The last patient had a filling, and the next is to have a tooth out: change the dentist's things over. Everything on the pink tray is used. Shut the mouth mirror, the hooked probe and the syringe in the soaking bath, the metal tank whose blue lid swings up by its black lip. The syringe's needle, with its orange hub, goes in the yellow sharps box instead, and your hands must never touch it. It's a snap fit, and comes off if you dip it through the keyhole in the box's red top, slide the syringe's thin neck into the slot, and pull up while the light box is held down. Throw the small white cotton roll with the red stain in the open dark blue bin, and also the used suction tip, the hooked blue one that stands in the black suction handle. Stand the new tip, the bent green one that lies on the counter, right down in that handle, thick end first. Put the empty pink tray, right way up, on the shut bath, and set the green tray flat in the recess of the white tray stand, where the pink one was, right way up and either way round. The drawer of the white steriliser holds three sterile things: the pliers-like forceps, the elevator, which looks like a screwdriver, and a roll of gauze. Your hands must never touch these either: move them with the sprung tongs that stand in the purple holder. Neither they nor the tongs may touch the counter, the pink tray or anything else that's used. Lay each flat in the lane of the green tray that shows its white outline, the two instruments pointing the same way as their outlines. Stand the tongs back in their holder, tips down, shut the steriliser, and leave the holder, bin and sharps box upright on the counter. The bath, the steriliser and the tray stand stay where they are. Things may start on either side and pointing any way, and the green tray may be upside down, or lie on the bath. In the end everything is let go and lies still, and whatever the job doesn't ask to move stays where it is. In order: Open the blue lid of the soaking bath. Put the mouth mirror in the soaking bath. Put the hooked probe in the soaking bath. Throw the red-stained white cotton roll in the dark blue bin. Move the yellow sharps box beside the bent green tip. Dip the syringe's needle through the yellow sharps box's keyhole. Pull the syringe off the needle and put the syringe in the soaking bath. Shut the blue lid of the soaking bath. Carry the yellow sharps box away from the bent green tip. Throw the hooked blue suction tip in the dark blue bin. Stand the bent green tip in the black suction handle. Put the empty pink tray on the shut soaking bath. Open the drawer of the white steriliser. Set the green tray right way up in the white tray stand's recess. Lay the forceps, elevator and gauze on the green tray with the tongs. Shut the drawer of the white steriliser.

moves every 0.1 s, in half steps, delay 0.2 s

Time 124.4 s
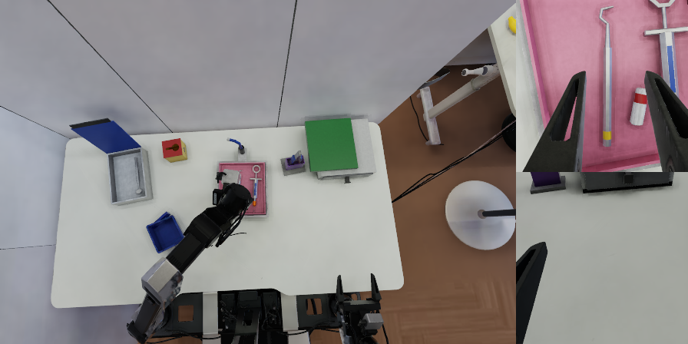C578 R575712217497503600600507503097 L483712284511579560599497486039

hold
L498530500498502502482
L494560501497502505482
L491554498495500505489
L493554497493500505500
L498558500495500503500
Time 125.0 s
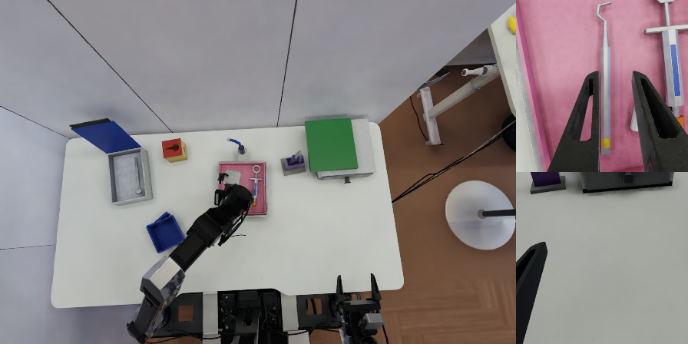C578 R575712217497503600600507503097 L483720283510581558599499485022

L496556499
L493546497
L496526499498500500479
L496510501498500500479
L496502503500500500491
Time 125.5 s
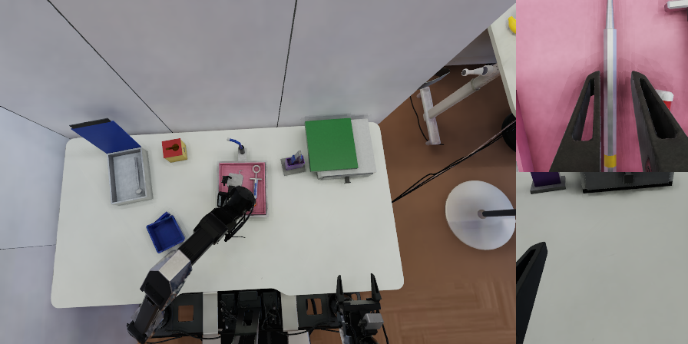C578 R575712217497503600600507503097 L484730283509582557599500485010

L496500503500500500494
L496500503500500500494
L496500503500500500494
L498482500
L502462500
L504436501
L505420503
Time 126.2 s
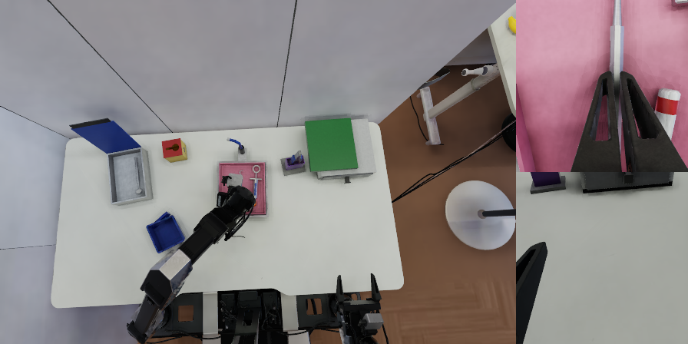C578 R575712217497503600600507503097 L483727283508583555599501485007

L505444503
L505476503
hold
L502506500
hold
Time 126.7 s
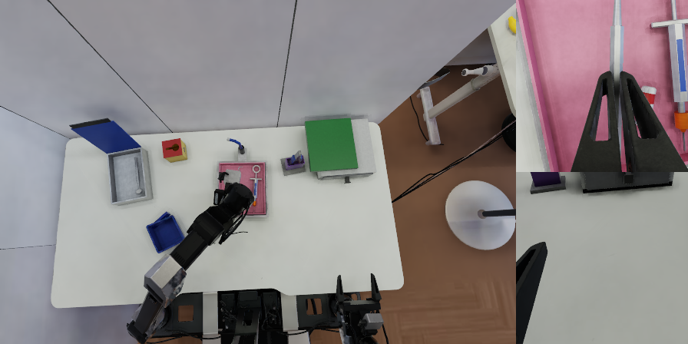C578 R575712217497503600600507503097 L483717284509581557599499485007

hold
hold
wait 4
L470496502500496500494
L440494506500492500494
L418492508498490500494
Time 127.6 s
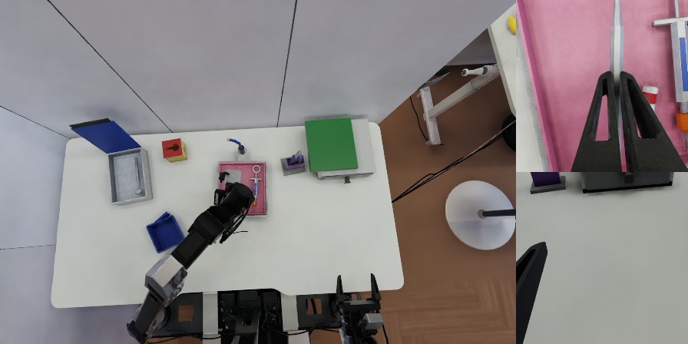C578 R575712217497503600600507503097 L483718284509582557599500485007

L443488509500494500494
L446494507500494500494
L438496506500494500494
L424500505500492500494
L416496509500490500494
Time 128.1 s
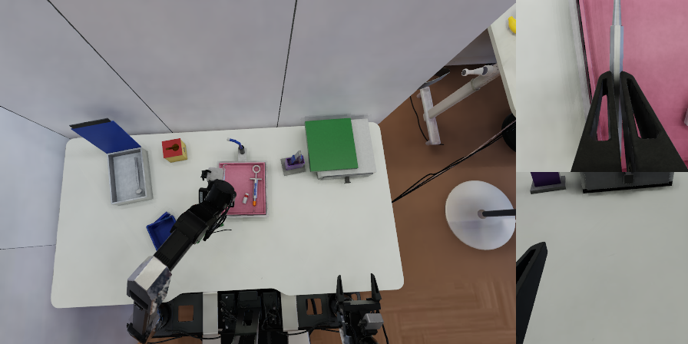C578 R575712217497503600600507503097 L468717285505582557600500491007

L418494508500490500494
L420496508500490500494
L420498508500490500494
L420498506500490500494
L422500507500490500494
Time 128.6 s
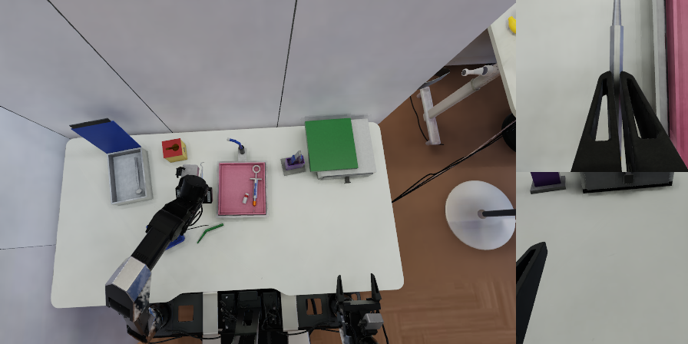C578 R575712217497503600600507503097 L448716287501582557600500499007

L420502508500490500494
L420502508500490500494
L420502506500490500494
L420504506500492500494
L420506506500490500494
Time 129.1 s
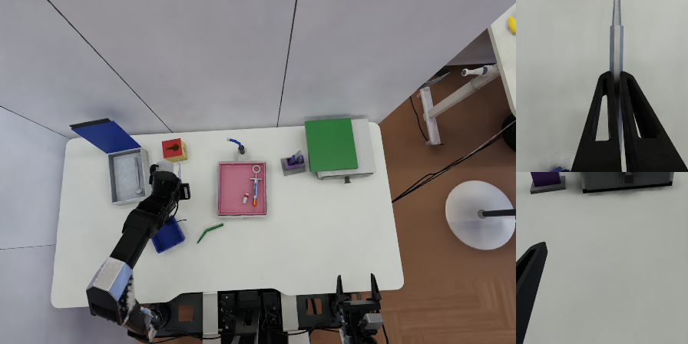C578 R575712217497503600600507503097 L430716289497582557600500506007

L420506506500490500494
L422508507500490498494
L420508508500490498494
L420510506500490500494
L420512506500490500494
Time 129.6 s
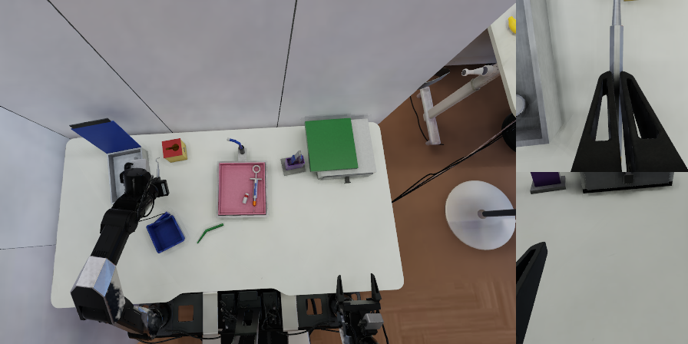C578 R575712217497503600600507503097 L413717291494582557599499512007

L420512508500490500494
L422512507500490500494
L422518507500490500494
L426518509500492500494
L436516507500492500494
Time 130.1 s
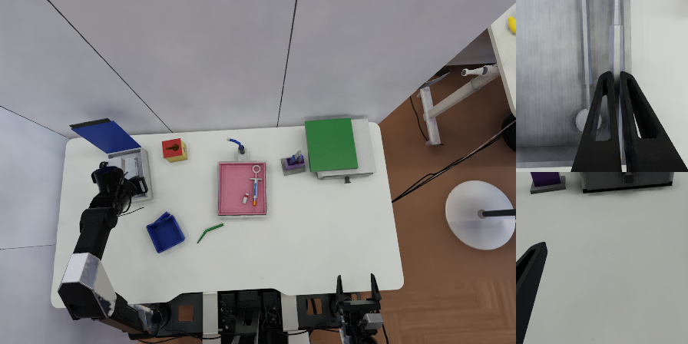C578 R575712217497503600600507503097 L395720293490582556598499519007

L462526503
L484532503
L496538499
L495534497
L495524495
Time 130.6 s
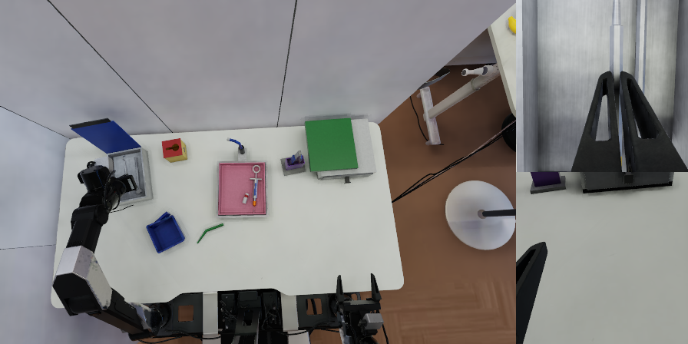C578 R575712217497503600600507503097 L387725294487582556597499523007

L497518496
L498518498
L498518498
L499520496
L499520496
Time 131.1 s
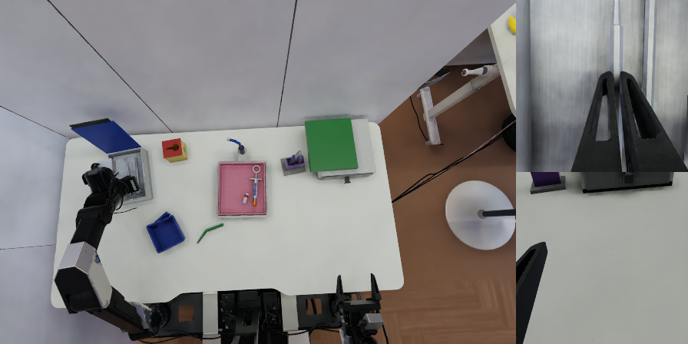C578 R575712217497503600600507503097 L387729294487582556597499523007

L498514498500500500514
L498508498500500500510
L498504498500500500507
L500504498
L498502498
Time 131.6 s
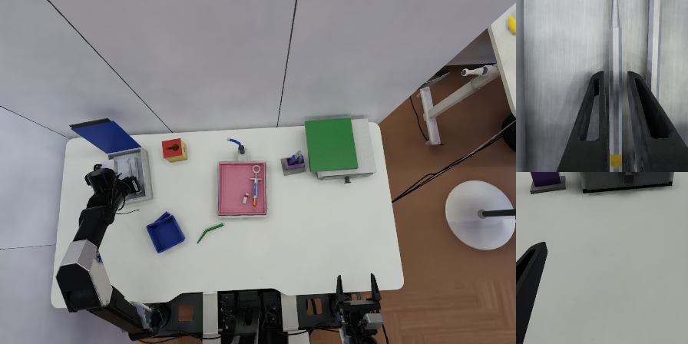C578 R575712217497503600600507503097 L387732294487582556597499523017

hold
hold
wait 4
L500468500
L500436500
L523428502502504502500
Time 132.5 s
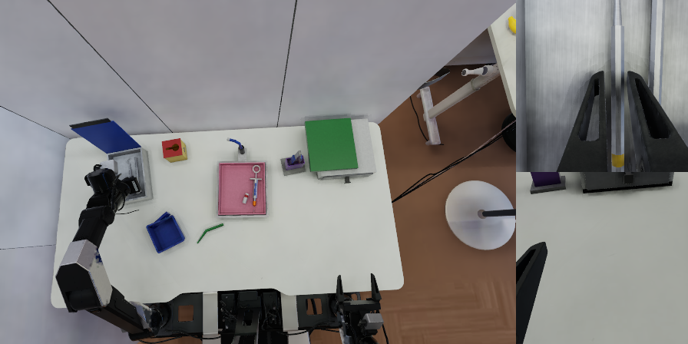C578 R575712217497503600600507503097 L387732293488583554597499523017

L545430501506508501500
L570462492502510500508
L580480490502512500508
L581492488500512502505
L581496486498512502500
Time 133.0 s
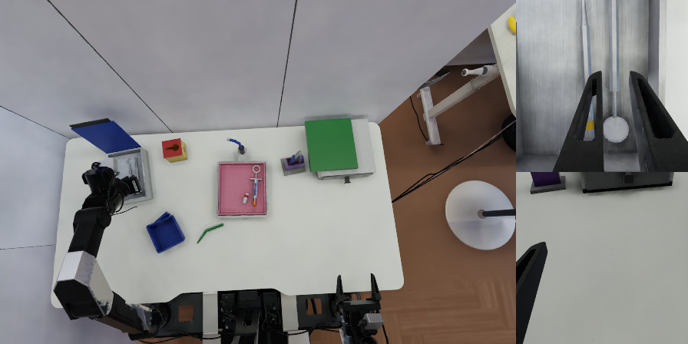C578 R575712217497503600600507503097 L397720292491582557598499518023

L583494488500514500500
L581490486502512500500
L579490486500512500508
L581490488500514500508
L581490488500512500505
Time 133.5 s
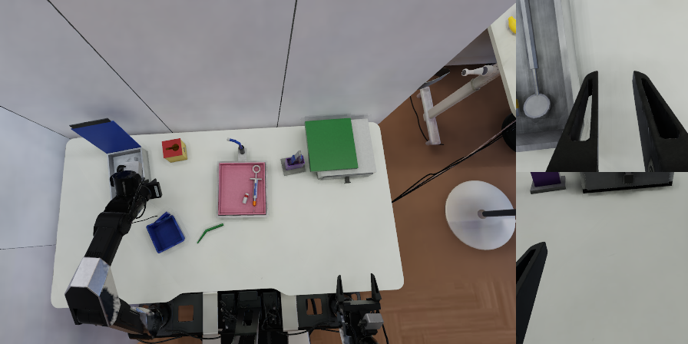C578 R575712217497503600600507503097 L416719289497582556600499507029

L581488488502512502505
L583488488502514502500
L581490488502512500500
L581490488500512500500
L581490486500512500500
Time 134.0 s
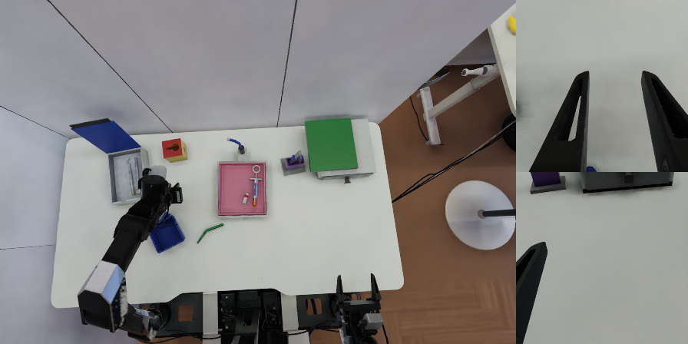C578 R575712217497503600600507503097 L433718286501582557600499499035

L581490488502512500500
L581492486500512500505
L581492488500514502505
L581492488502514502500
L581492488502512500500
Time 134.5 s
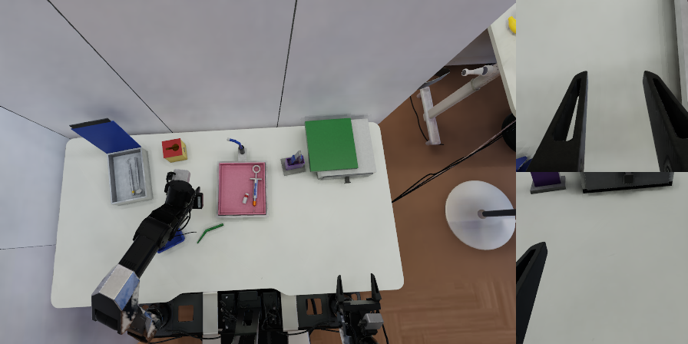C578 R575712217497503600600507503097 L451716283507582556599499489039

L583492486500512500500
L581490486500512500500
L583492486502512500500
L581492488502512500500
L575492487500512500500
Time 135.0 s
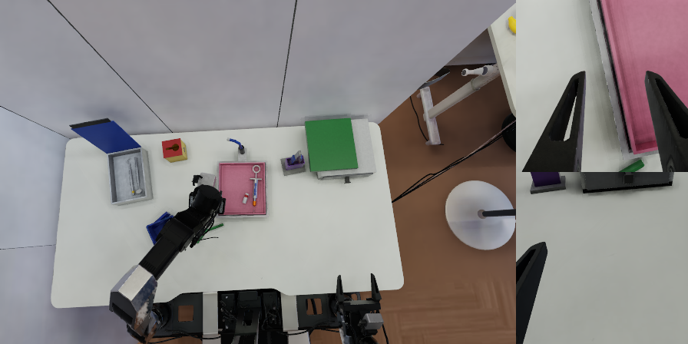C578 R575712217497503600600507503097 L469714280512582556598499480039

L551494492500508500500
L544494493502506500500
L540494494502504500500
L541494492502506500500
L533496493
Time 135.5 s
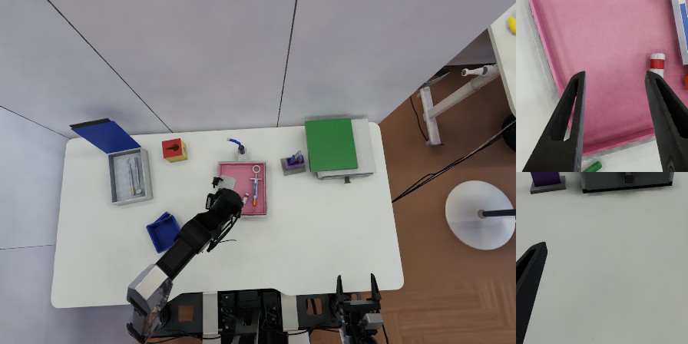C578 R575712217497503600600507503097 L481713278516582555596499474039

L527496495500504500500
L524496495
L522498496
L521498494502504500500
L519496494
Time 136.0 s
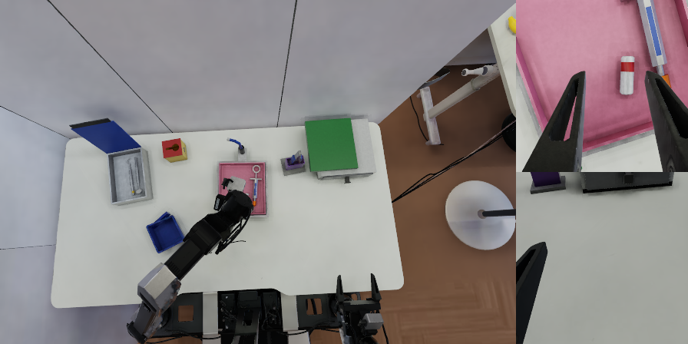C578 R575712217497503600600507503097 L487713277517582554596499471039

L517496495
L514496497
L508498498
L505498497
L504498497
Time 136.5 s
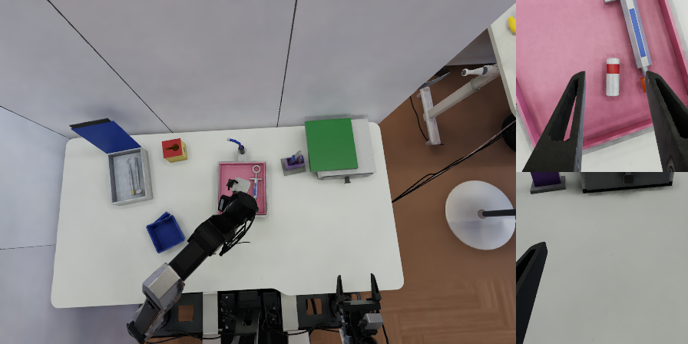C578 R575712217497503600600507503097 L489713277518582554595499470039

L504498497
L504496497
L504498497
hold
hold
hold
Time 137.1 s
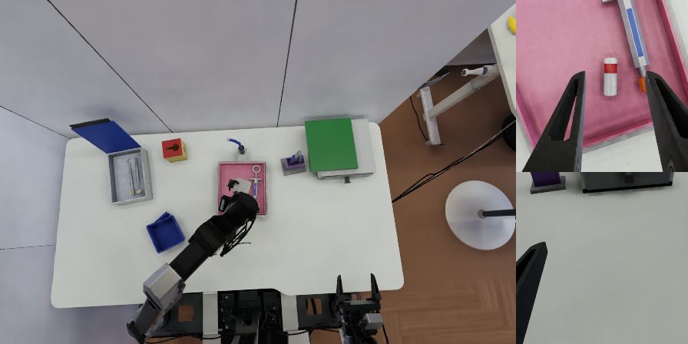C578 R575712217497503600600507503097 L490712276518582555595499470039

L498530502500500500485
L496560503500500500485
L491552498496500503491
L491554496
L496556501
L496558499
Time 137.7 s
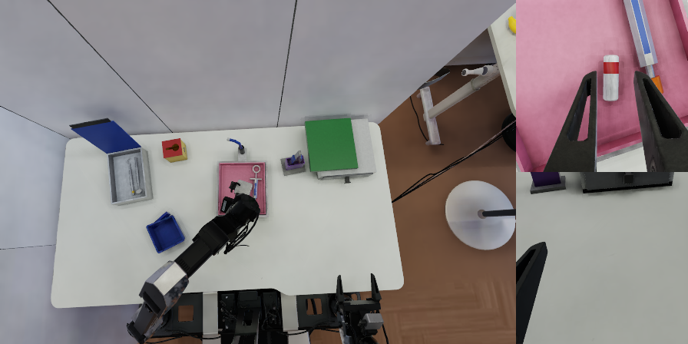C578 R575712217497503600600507503097 L491722277518582555595499470025

L493550497
L494526501498500502475
L494512501498500502475
L496504503500500500488
L496502503500500500490
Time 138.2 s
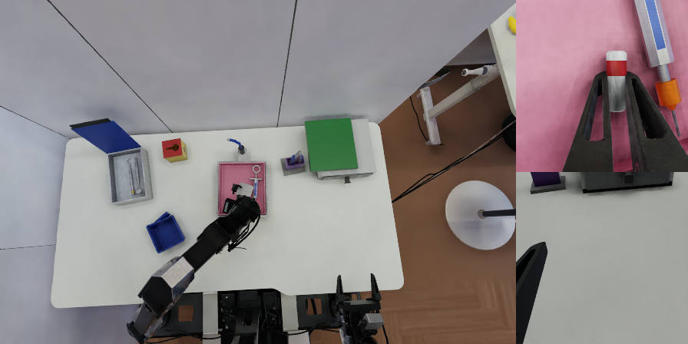C578 R575712217497503600600507503097 L490730276518582555595500469011

L496502501500500500490
L496502501498500500490
L498484500
L500462500
L504438501
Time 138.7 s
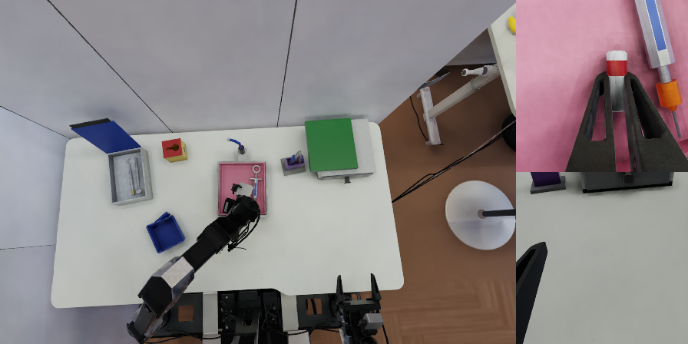C578 R575712217497503600600507503097 L490730276517583554595500469011

L506430501
L507452503
L507478503
hold
hold
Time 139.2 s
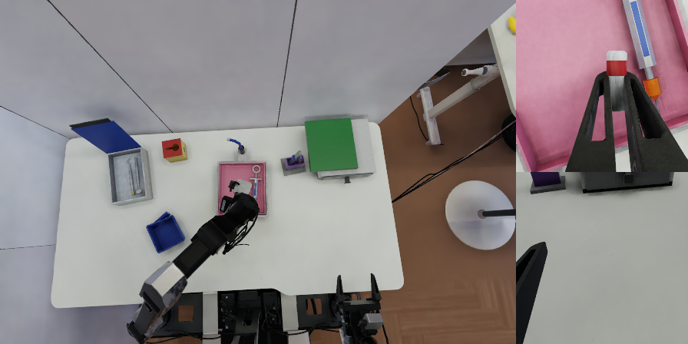C578 R575712217497503600600507503097 L490718277518582555595499470011

hold
hold
L473502487496502501490
L446502476493504504490
L426500468489504504490
L444488483494500501490
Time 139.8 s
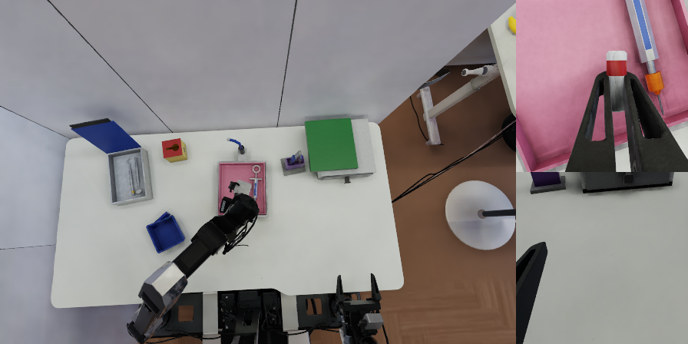C578 R575712217497503600600507503097 L486721273517585550595501467011

L445494480493500504490
L440498473491504504490
L426504468487504505490
L447500478493500504490
L447496480495500503490
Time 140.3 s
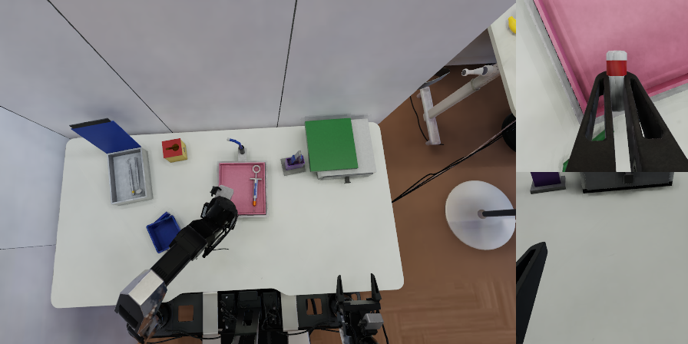C578 R575712217497503600600507503097 L472720267516589543594500465011

L440500473491504504490
L426502468487502505490
L449496480492500502490
L449496480492502502490
L440500473491504504490
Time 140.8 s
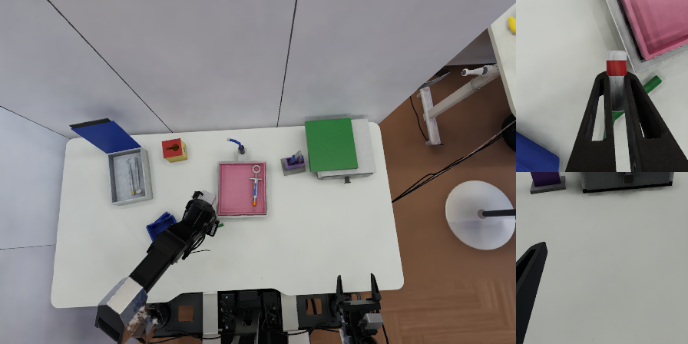C578 R575712217497503600600507503097 L458720261514592536593501463011

L426502468489502506490
L451498477494500501490
L451498477492500502490
L439500471489504504490
L426502468487502505490
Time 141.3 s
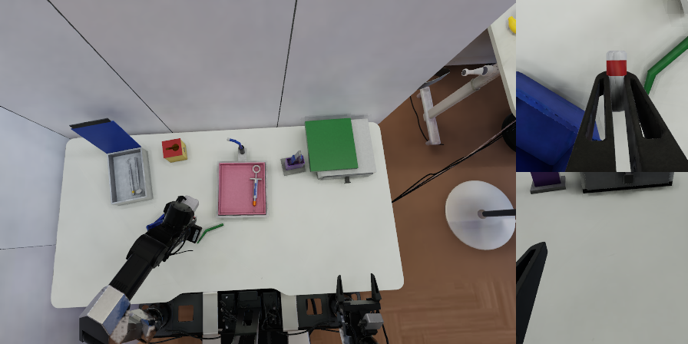C578 R575712217497503600600507503097 L446720256512595529591500459011

L451498479494500501490
L451500479495500503490
L441502471491502504490
L428502467489500504490
L453500479492500502490
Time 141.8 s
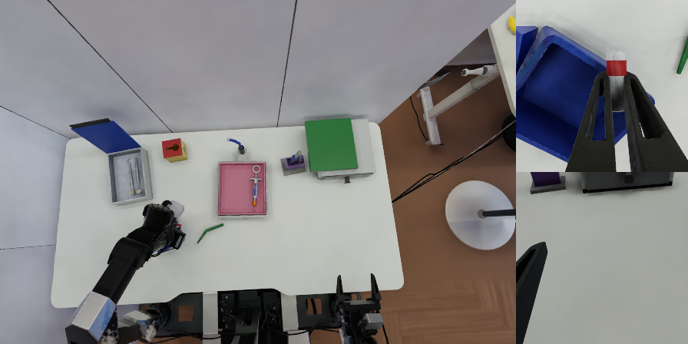C578 R575712217497503600600507503097 L430721248509598519590500456011

L473520489
L484536493498500500490
L484538491
L491532496
L496528499
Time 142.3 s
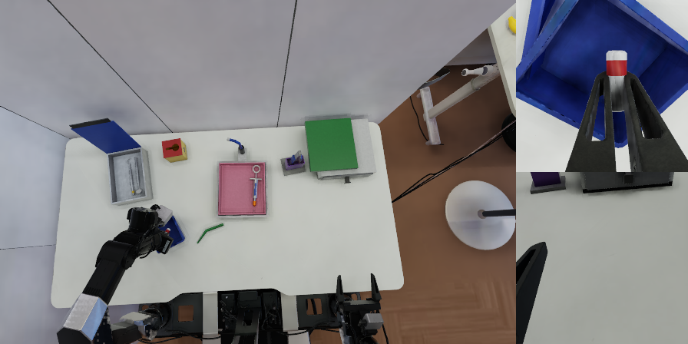C578 R575712217497503600600507503097 L424726245508598516590500456011

L498524500
L500520498
L500518498
L500518500
L500518500
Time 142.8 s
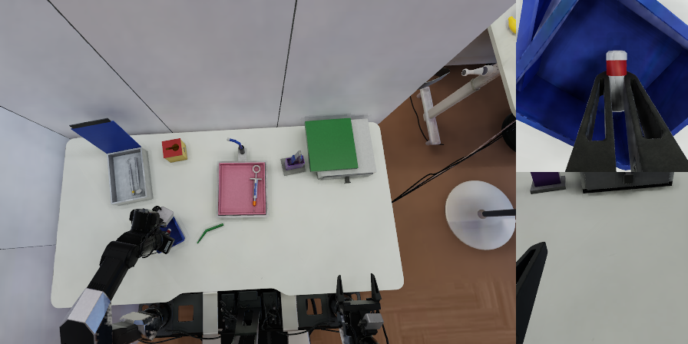C578 R575712217497503600600507503097 L424731245508598516590500456011

L500518500
L500510500
L500504500498500500514
L500502500500500500514
L500500502500500500512
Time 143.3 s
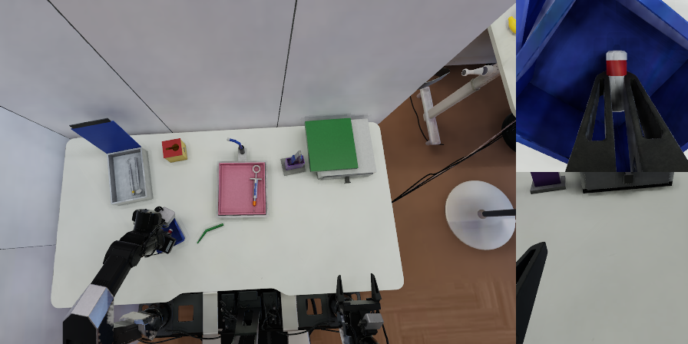C578 R575712217497503600600507503097 L424734245508598516590500456012

hold
hold
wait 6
L500470500
L502440500
L502432528510494498511
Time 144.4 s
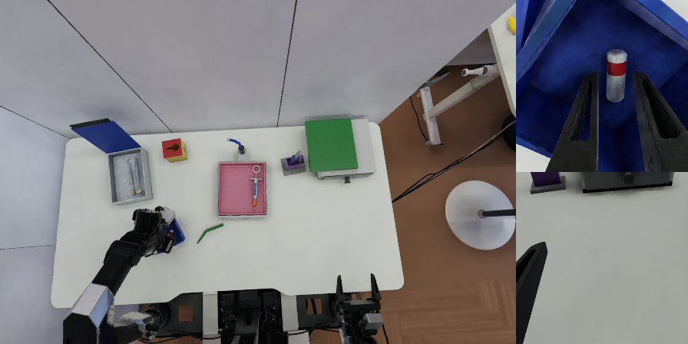C578 R575712217497503600600507503097 L424733245507599514590499456024

L498436553518488498511
L499452567520486498521
L500464571520484498516
L499474567518484498509
L500474569520484498514
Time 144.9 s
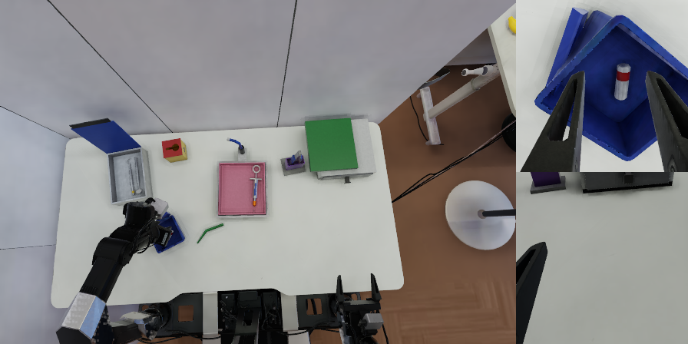C578 R575712217497503600600507503097 L424719256508596526594502465048

L498474574522484498513
L499478567520486498508
L499484567520484498515
L502484573520482498514
L503488565518486496508
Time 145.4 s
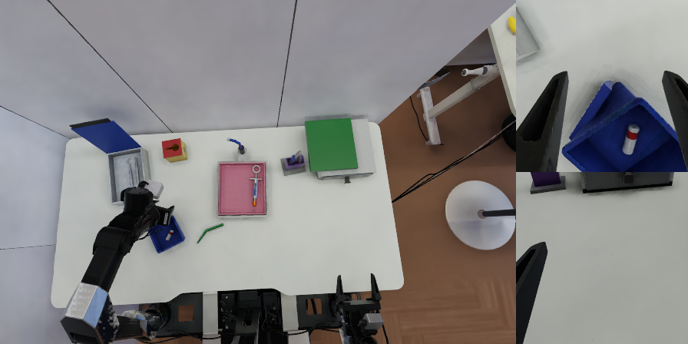C578 R575712217497503600600507503097 L425714272505590543597505478067

L503490567518486496508
L500492571520484498508
L503492567520486498505
L503498565518486498507
L504500571520484498506
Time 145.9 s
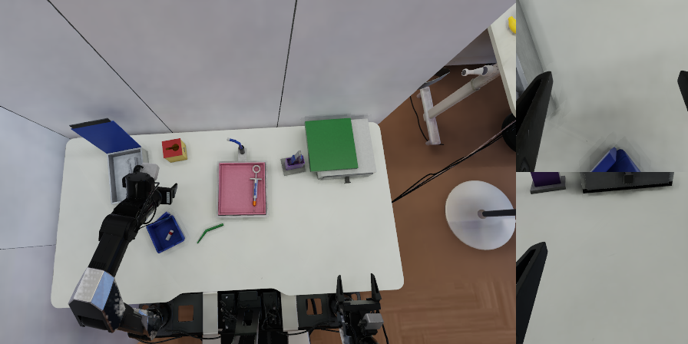C578 R575712217497503600600507503097 L424711289500582557600505493082

L505502564518486498500
L506508562518486496500
L505506564518486496500
L504506562518488498500
L505506538510492500500
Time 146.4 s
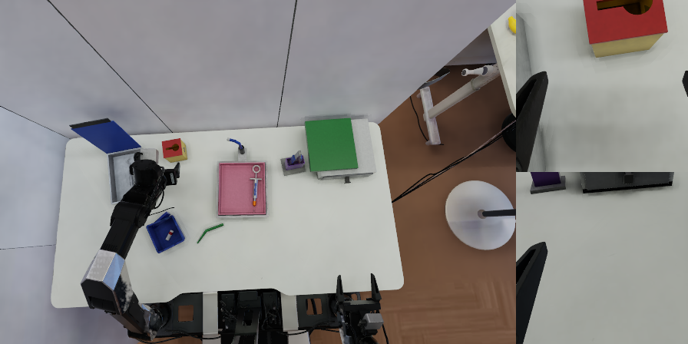C578 R575712217497503600600507503097 L424711305493572569600503508087

L505506527508494498500
L504504530508494498500
L502502530510492498500
L503502526508494498500
L504506520506496501500
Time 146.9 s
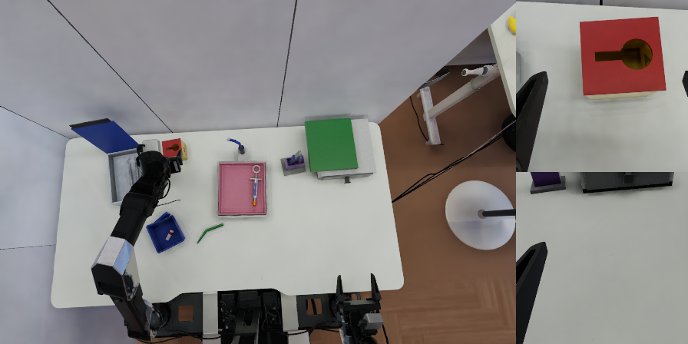C578 R575712217497503600600507503097 L424712313488566575599501515087

L504502518506496501500
L505502515
L505502515504498499500
L503502516506496499500
L502502512
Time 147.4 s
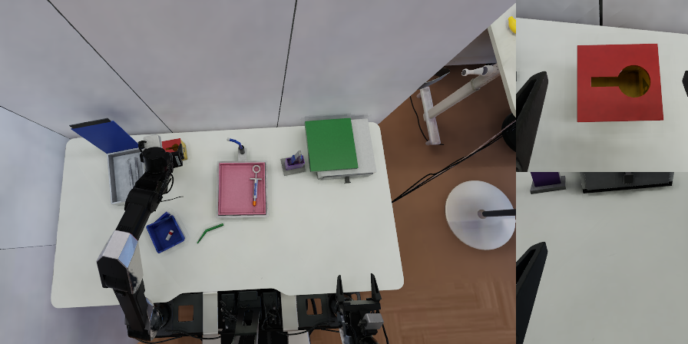C578 R575712217497503600600507503097 L424713318486563577598500518087

L503500505
L502498502
L502498502
L502498500
hold
